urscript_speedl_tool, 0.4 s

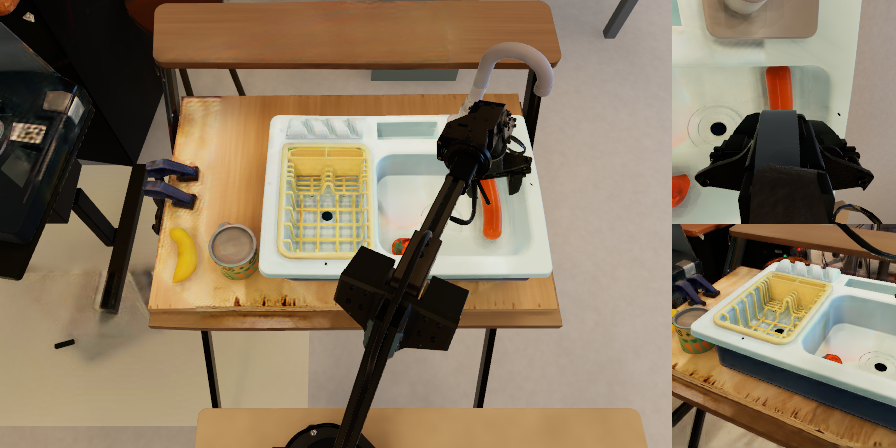R 220 660 382, 29 96 1, 96 -29 0, 41. Camera 723, 0 90 44, 100 0 0

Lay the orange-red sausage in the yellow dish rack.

speedl(in_tool([-0.001, 0.000, 0.001, 0.00, 0.00, 0.00]), a=5)
rq_move(43)
